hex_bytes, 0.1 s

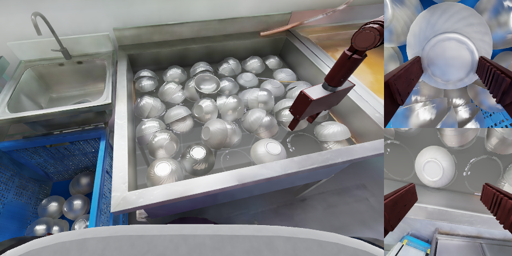R 384 496 396, 0 100 0, 92 0 40, 76. L -671 1089 41, 1 100 -1, 66 0 75, 63. Base. Camera 582, 0 80 60, 100 -1 0

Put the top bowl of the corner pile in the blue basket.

8008008008008008002D4802802809800800800749800800800
